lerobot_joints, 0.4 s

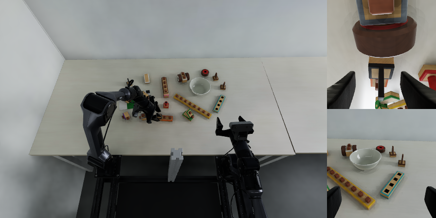R joints 7 0 0 1 21 0, 184 -286 191, 96 7 -29, 7 -100 0, 100. L joints -25 110 -58 -44 43 -78, 275 62 51, -6 -49 -87, 100 -7 -3, 55. Camera -170 16 934, 48 1 -88, 2 -100 0
{"right_j1.pos": 6.9, "right_j2.pos": 0.3, "right_j3.pos": -0.2, "right_j4.pos": 0.7, "right_j5.pos": 21.1, "right_j6.pos": 0.4, "right_grip.pos": 100, "left_j1.pos": -25.0, "left_j2.pos": 110.3, "left_j3.pos": -57.8, "left_j4.pos": -43.7, "left_j5.pos": 42.6, "left_j6.pos": -77.5, "left_grip.pos": 55}

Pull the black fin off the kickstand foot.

{"right_j1.pos": 6.9, "right_j2.pos": 0.3, "right_j3.pos": -0.2, "right_j4.pos": 0.7, "right_j5.pos": 21.1, "right_j6.pos": 0.4, "right_grip.pos": 100, "left_j1.pos": -26.6, "left_j2.pos": 113.1, "left_j3.pos": -57.2, "left_j4.pos": -46.9, "left_j5.pos": 38.5, "left_j6.pos": -74.2, "left_grip.pos": 54}
